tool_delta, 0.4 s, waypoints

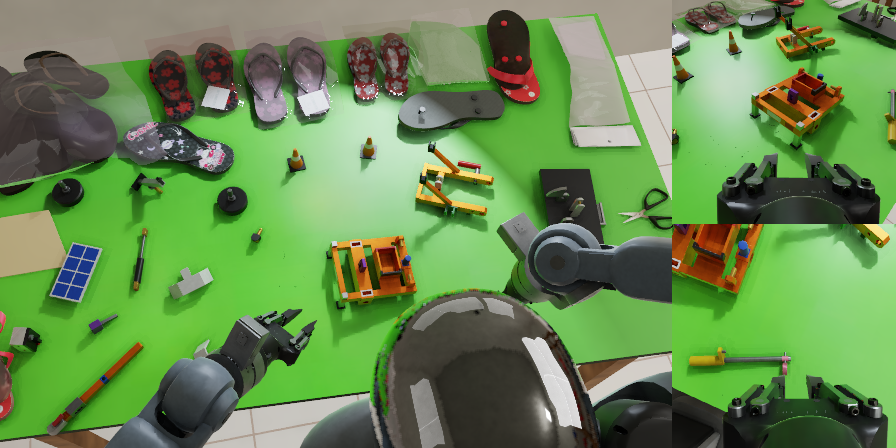R 278 1124 390, -10 99 10, 86 3 51, 23. L -51 1104 365, 44 68 58, 79 1 -61, 31. Camera 1206, 0 90 44, 100 0 0

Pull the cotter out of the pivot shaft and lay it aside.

R501490539500483499499 L518567540487496511499
